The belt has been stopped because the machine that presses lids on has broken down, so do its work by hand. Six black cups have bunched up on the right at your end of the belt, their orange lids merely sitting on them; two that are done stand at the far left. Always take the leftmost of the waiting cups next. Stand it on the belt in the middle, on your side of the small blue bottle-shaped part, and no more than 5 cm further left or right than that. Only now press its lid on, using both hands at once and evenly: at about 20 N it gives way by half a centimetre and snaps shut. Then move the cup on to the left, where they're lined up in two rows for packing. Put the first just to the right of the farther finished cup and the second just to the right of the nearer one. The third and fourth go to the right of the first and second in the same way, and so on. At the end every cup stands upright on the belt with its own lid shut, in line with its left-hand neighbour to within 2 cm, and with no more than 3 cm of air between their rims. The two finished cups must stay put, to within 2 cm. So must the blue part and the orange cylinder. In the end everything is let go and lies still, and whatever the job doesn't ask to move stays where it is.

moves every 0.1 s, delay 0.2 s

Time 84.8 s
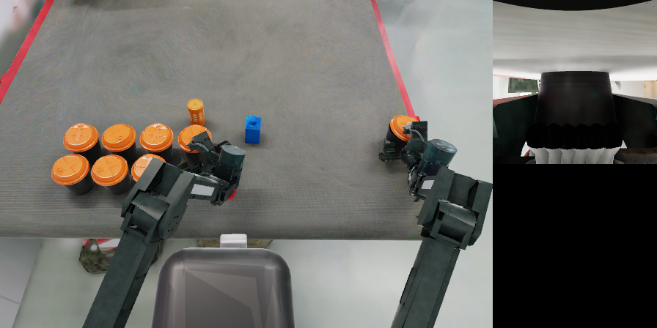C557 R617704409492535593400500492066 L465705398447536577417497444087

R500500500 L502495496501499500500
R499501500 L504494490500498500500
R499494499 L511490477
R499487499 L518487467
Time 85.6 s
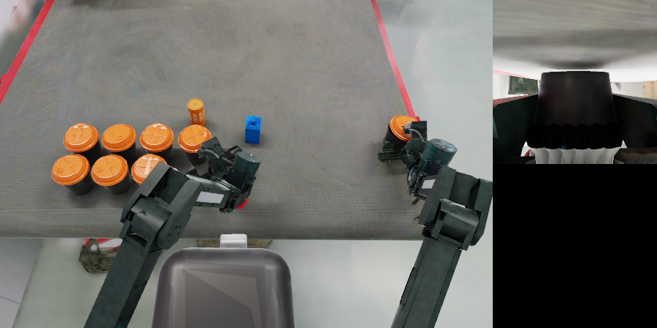C557 R614702407492536593400499492066 L473698388448535578417499445087

R433490484503494500490 L501448500499503501500
R433490483503494500490 L504456501499507499500
R435489483503495500490 L509479498494521498500
R436489484503495500490 L512495494490532498500
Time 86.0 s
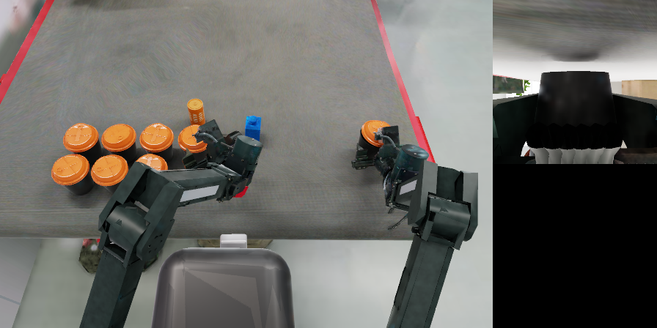C557 R590700400485536592401500484066 L473679388450535579416500446087

R435490483503495500490 L512503492486540498500
R435491483503495500490 L512504489485543499500
R435491483503495500490 L512503487484545501500
R436491483502496501490 L512504485485545502500
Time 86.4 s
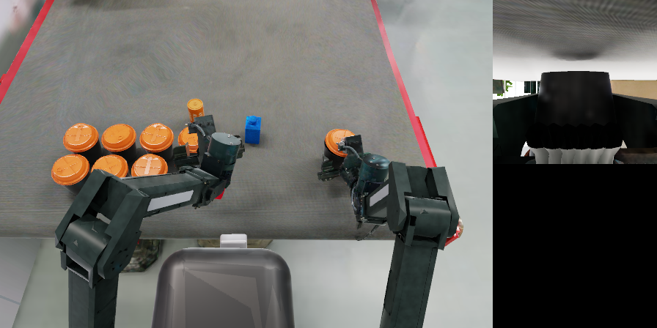C557 R564700392477536590403500475066 L476677385485549586401499483087

R435491482502496501490 L511504483485545504500
R435491482502496501490 L510505482485544505500
R435493482502495501490 L509501487489536505500
R436494482501495501490 L507500491493528504500
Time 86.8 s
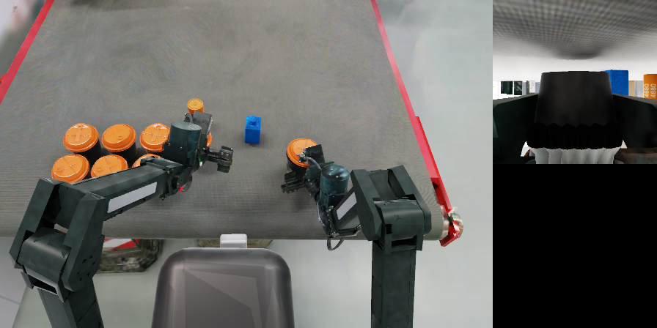C557 R537700383470536588406500467066 L479677381528565571407500537087

R445495485502496501490 L504502495496516503500
R453496488502497501490 L501501497498507501500
R474504495502499501490
R489511498502499501490
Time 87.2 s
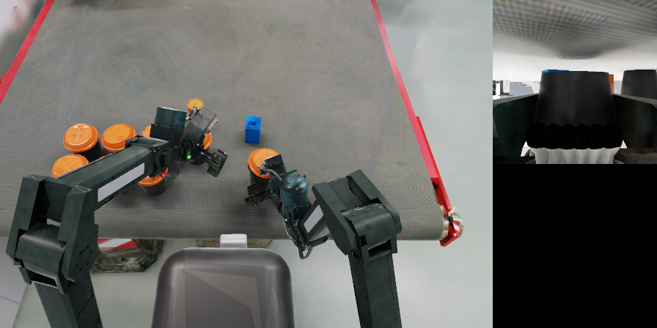C557 R512699375462536585409501459066 L480677379543572555421500562087

R500511501501501501490
R501505502500501501490
R501501502
hold
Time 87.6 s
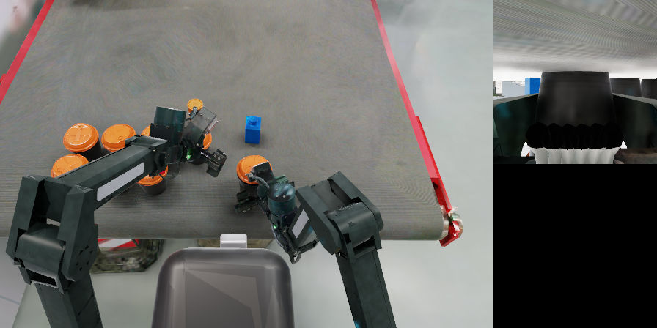C557 R507704374460535585410501457066 L480677378544572554422500562087

hold
hold
R502500500
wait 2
R502500500500500500522
